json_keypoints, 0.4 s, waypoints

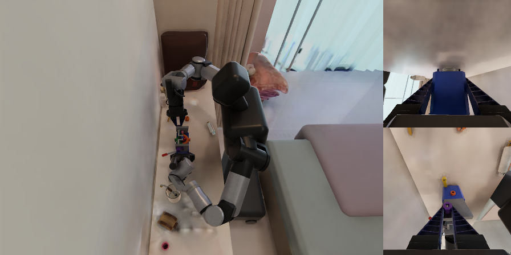R 319 -101 142, -5 25 -97, -100 -2 5, 21. L 292 30 34, 2 -71 -71, 100 4 0, 76. Camera 231 654 1118, 1 -61 -79, -100 -1 0
{"right": {"points": [324.7, -131.2, 257.5, 339.3, -100.5, 140.5, 297.9, -101.4, 142.5]}, "left": {"points": [289.5, 115.3, 118.5, 340.3, 32.0, 33.6, 244.2, 28.6, 33.9]}}

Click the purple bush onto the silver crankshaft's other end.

{"right": {"points": [324.4, -130.4, 256.3, 345.6, -98.1, 139.5, 291.9, -99.4, 141.8]}, "left": {"points": [288.7, 115.5, 118.3, 319.4, 32.0, 33.2, 264.7, 30.0, 33.1]}}
